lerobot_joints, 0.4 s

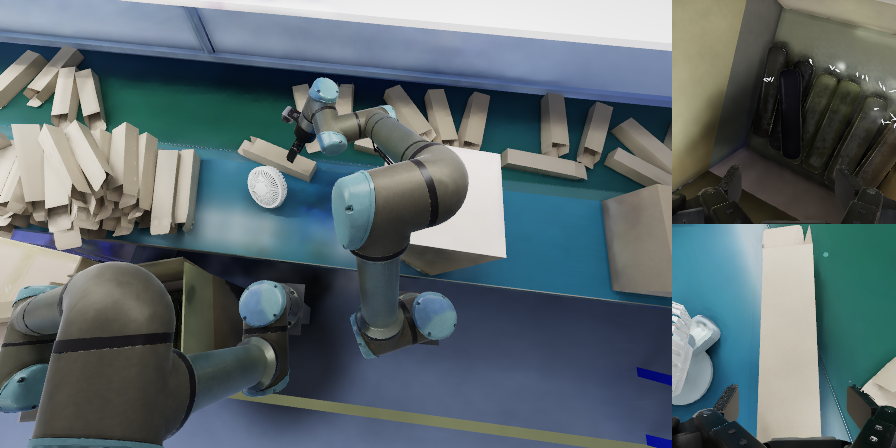R joints 109 -61 95 -131 -69 133, 541 213 98, -2 37 -93, 93 -34 -15, 88. L joints 188 -78 112 -108 -105 69, -127 635 104, 28 -24 -93, -49 80 -35, 78. Camera -40 34 972, 34 2 -94, 7 -100 1
{"right_j1.pos": 109.3, "right_j2.pos": -61.4, "right_j3.pos": 95.4, "right_j4.pos": -130.6, "right_j5.pos": -69.1, "right_j6.pos": 132.9, "right_grip.pos": 100, "left_j1.pos": 188.1, "left_j2.pos": -78.4, "left_j3.pos": 112.4, "left_j4.pos": -107.5, "left_j5.pos": -104.7, "left_j6.pos": 68.5, "left_grip.pos": 89}

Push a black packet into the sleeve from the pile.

{"right_j1.pos": 109.3, "right_j2.pos": -61.4, "right_j3.pos": 95.4, "right_j4.pos": -130.6, "right_j5.pos": -69.1, "right_j6.pos": 132.9, "right_grip.pos": 100, "left_j1.pos": 188.2, "left_j2.pos": -69.5, "left_j3.pos": 123.2, "left_j4.pos": -126.9, "left_j5.pos": -105.5, "left_j6.pos": 67.2, "left_grip.pos": 89}
